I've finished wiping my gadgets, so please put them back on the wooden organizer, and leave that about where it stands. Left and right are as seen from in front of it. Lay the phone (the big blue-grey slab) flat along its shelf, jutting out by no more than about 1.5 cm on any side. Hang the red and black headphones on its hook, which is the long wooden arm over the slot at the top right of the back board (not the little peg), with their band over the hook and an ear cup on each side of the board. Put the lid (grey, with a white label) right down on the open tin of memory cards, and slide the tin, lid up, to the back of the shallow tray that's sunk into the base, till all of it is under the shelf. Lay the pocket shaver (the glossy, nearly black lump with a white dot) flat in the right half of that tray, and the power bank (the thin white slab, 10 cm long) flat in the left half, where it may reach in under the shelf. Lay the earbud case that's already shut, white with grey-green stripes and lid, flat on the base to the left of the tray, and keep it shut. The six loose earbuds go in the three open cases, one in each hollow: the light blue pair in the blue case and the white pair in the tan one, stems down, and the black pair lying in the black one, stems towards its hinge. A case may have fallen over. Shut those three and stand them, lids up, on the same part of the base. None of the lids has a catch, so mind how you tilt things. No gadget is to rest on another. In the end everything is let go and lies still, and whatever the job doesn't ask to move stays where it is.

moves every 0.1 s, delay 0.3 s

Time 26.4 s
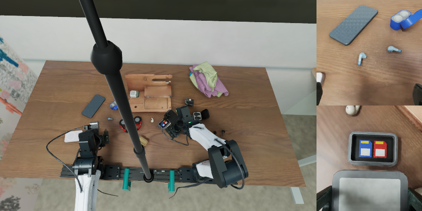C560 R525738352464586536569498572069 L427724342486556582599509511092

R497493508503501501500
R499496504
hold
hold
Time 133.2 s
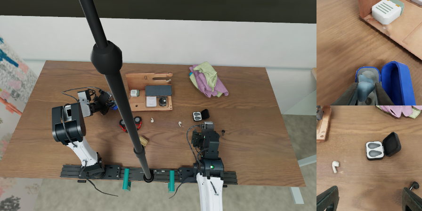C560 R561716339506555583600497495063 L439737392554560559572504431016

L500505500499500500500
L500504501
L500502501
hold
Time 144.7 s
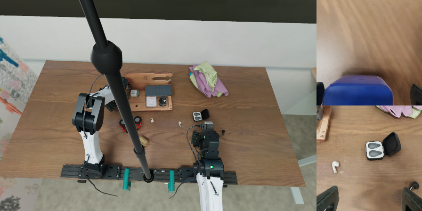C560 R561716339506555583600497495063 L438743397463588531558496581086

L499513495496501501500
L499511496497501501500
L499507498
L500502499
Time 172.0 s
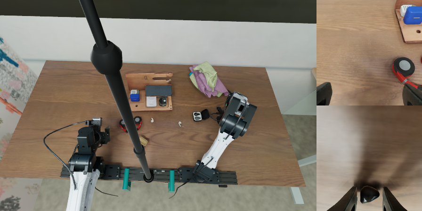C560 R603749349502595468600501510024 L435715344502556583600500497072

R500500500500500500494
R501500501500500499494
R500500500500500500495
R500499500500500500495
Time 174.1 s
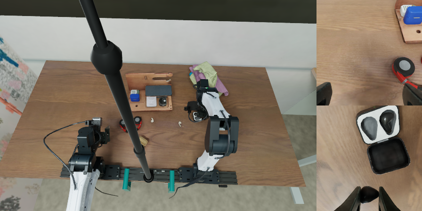C560 R572727367528595511516484597017 L435715344502556583600500497072

R499538494485481492500
R501523491489490495500
R500509496495494498500
R499502498498497499500
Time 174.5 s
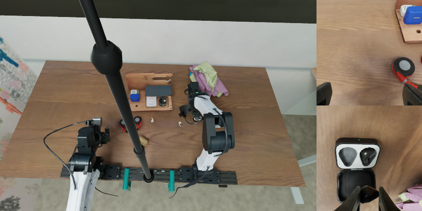C560 R566737375530593521474487596017 L435715344502556583600500497072

hold
hold
hold
hold
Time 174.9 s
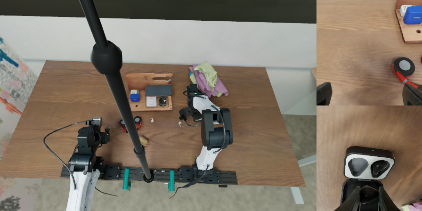C560 R567739374530594518471491595017 L435715344502556583600500497072

hold
hold
hold
hold
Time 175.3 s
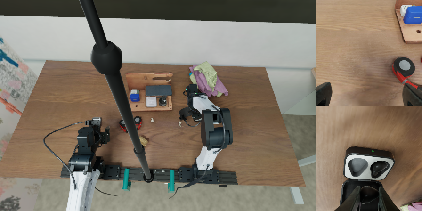C560 R566739374530594518470491595017 L435715344502556583600500497072

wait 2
R501505497498500499500
R501510496496499499500
R501512495496499499500
R501511495496500499500
R501508497497500500500
R501506498
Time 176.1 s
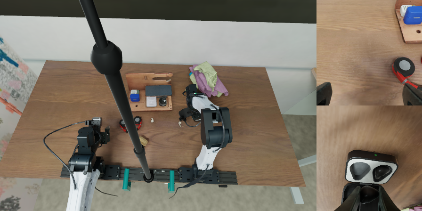C560 R566741373531594516470494595017 L435715344502556583600500497072

R501506499498500500500
R501507498498500500500
R501507498
R501504500
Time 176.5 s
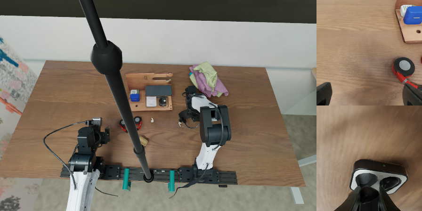C560 R567744372531594512469498595017 L435715344502556583600500497072

hold
R501501502
hold
hold
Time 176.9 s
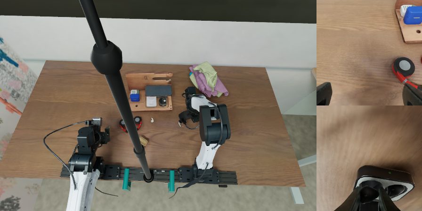C560 R567746371532594510469500595017 L435715344502556583600500497072

hold
hold
hold
R500500500499500500514
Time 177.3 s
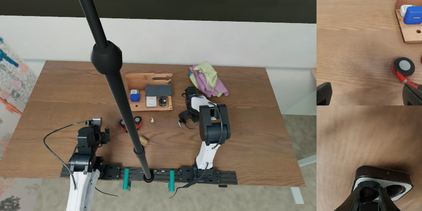C560 R567746371532594511469500595017 L435715344502556583600500497072

R499500500499500500508
hold
R500498501
R500498501
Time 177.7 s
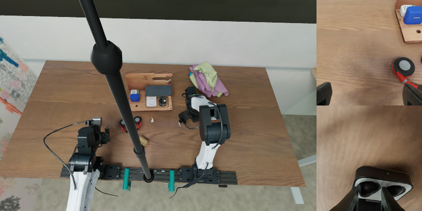C560 R567746371532594511469500595025 L435715344502556583600500497072

R500498502
R499498502
R499482509504500501500
R498466516507500501500
R498459517509500501500
R498456514509500501500
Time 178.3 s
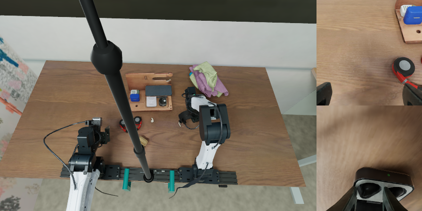C560 R567746371532594510469501595025 L435715344502556583600500497072

R504459510511516508510
R510463511513532514510
R510467513516544519515
R506471513518548521510
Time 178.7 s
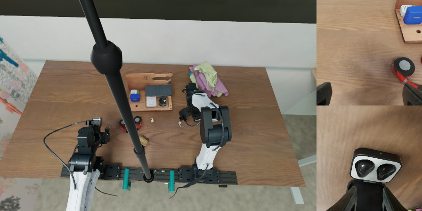C560 R567737372531594511470499595029 L435715344502556583600500497072

R501474512519548523512
R501474511519548523508
R501479507517549523512
R500484503515549524509
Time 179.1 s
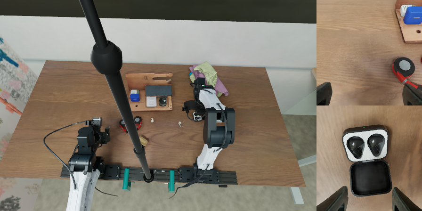C560 R571732374523597510509488599046 L435715344502556583600500497072

R500485503515549524512
R500485503515549524508
R500485501515549524513
R501485501515550525510
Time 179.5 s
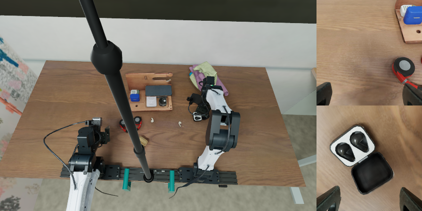C560 R574729374511598516556481581061 L435715344502556583600500497072

R501489500514549524516
R500493500514548523512
R497510497507534518506
R496524495501521513500
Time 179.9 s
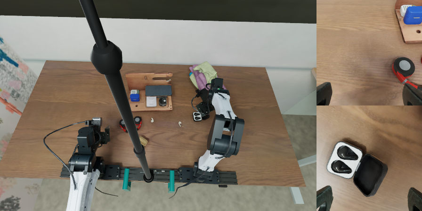C560 R576727375503596528589485542078 L435715344502556583600500497072

R496520496499511508500
R497514496499506506500
R498506497500504504500
R498503498501503504500
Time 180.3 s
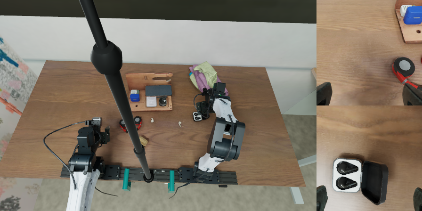C560 R576731376500594535599496511087 L435715344502556583600500497072

R498503498500503503500
R498503498500502503500
R499501499500502503500
hold
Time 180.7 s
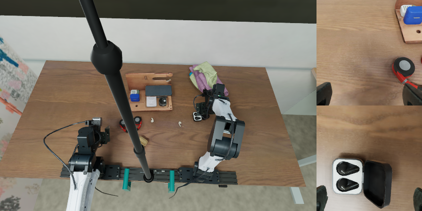C560 R575732375500594535600497509087 L435715344502556583600500497072

hold
hold
hold
hold
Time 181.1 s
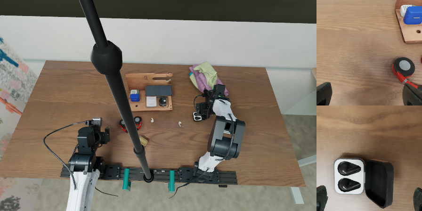C560 R575733375498594535600500507087 L435715344502556583600500497072

hold
R493512500500498500500
R486524501500496500500
R487529498499496500500
R490527496497497500500
R495517498
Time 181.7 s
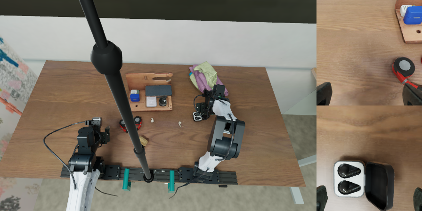C560 R575735376498593537600499507087 L435715344502556583600500497072

R496510500
R493498500501499499500
R490489500503499498500
R488478506505499498500
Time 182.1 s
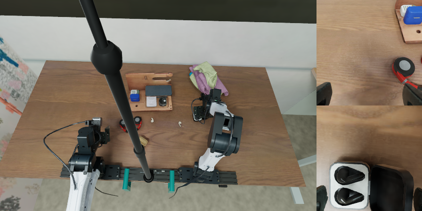C560 R573742375497593535600500509087 L435715344502556583600500497072

R489465512507500497500
R487465511506500497500
R485466512506501497500
R482476505505501497500
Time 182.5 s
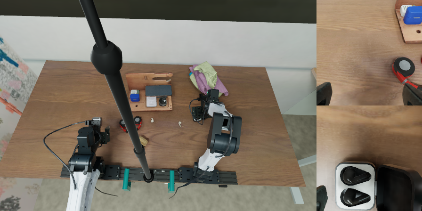C560 R570742375496594535600501510087 L435715344502556583600500497072

R479485499503501498500
R477490496502501498500
R477494493501502498500
R486480501503502497500
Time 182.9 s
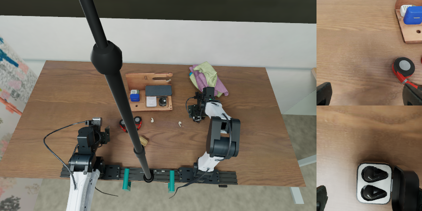C560 R562737375495593537599501511087 L435715344502556583600500497072

R495464510506503497500
R518460510507503497495
R535459510509502498495
R534489503504502498494
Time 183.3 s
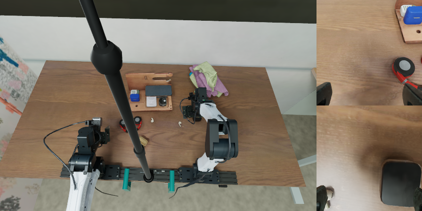C560 R556737373494594534599502511087 L435715344502556583600500497072

R522517500500500498494
R506519500499497499495
R501518493495497500500
R500505497
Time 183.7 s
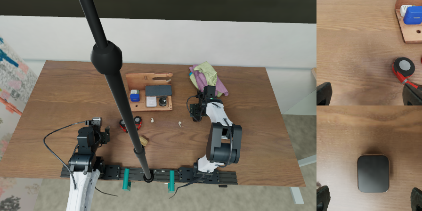C560 R565731373498593537600500505080 L435715344502556583600500497072

hold
hold
R499510502500497499500
R497519503500497499500
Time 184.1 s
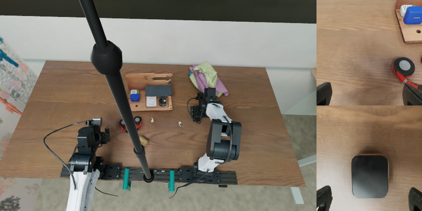C560 R566736372497594535600501505077 L435715344502556583600500497072

R496525501499496499500
R496524498498497499500
R497518500
R497514501
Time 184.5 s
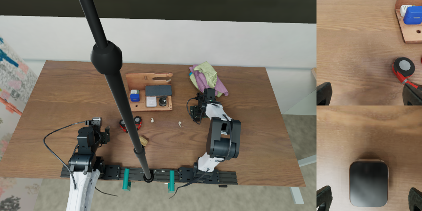C560 R566741374497593536600500507077 L435715344502556583600500497072

R498512500
R498511500
R498509500
R498509500
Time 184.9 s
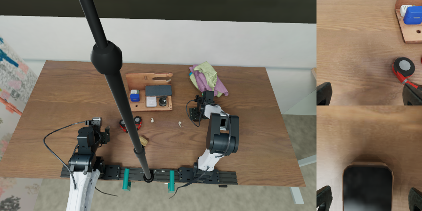C560 R566746374497593536600500508077 L435715344502556583600500497072

R498510500
R498509499
R498506498
R497503499
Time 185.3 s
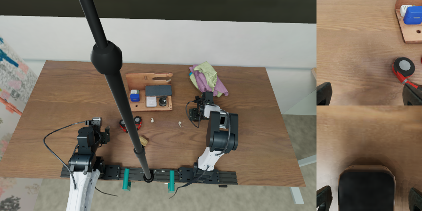C560 R566748375497593536600500508077 L435715344502556583600500497072

R497502500
R498502500
R498502500
R498502499
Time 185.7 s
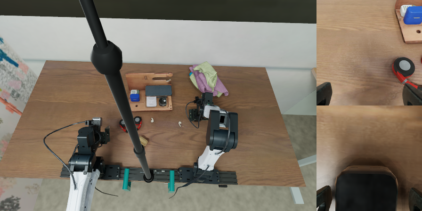C560 R566749375497594535600500508077 L435715344502556583600500497072

R498501499
hold
hold
hold
hold
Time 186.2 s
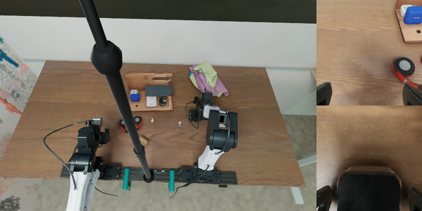C560 R566750375497594535600500509077 L435715344502556583600500497072

R501500500500500500495
R501500500500500500495
R501500500500500500492
R501500500500501500492
R501500500500501500492
R501500500500501500492
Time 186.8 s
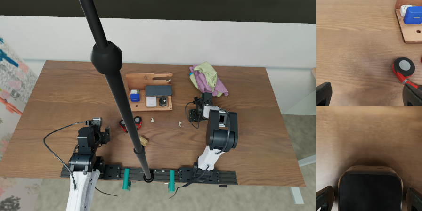C560 R566750374497594535600500509071 L435715344502556583600500497072

R500500500500501500492
R500500500500501500492
R500500500500501500492
R500500500500500500492
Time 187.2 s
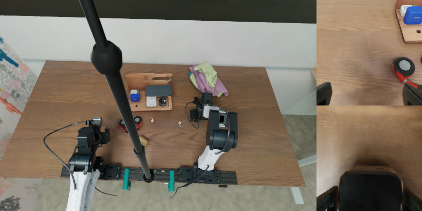C560 R566750374497594535600500509058 L435715344502556583600500497072

R500500500500500500492
R500500500500500500495
R500500500500500500495
R501476507503500500506
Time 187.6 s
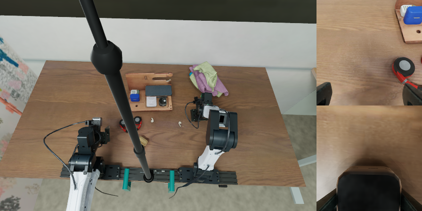C560 R566750374497594535600500509051 L435715344502556583600500497072

R501452514507500500500
R477441515508501500500
R453435522512502500500
R431446515511503502500
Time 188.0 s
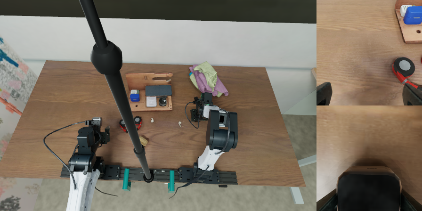C560 R566749373496595532600501509051 L435715344502556583600500497072

R424459506509506503500
R424474500505508503500
R424481499503509502500
R424482503504510503500
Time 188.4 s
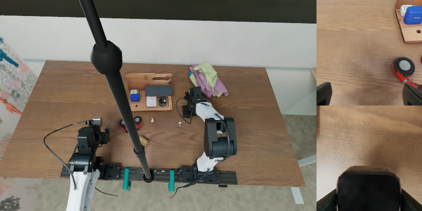C560 R545737374494594535599501514051 L435715344502556583600500497072

R423485504504510503500
R423484508504510503500
R422483513505510503500
R422483522506510504500
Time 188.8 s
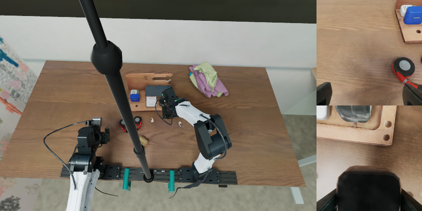C560 R520735371494594535599502514051 L435715344502556583600500497072

R423485526506509503500
R426488534505508504500
R427491539504506504500
R442502538503504503500
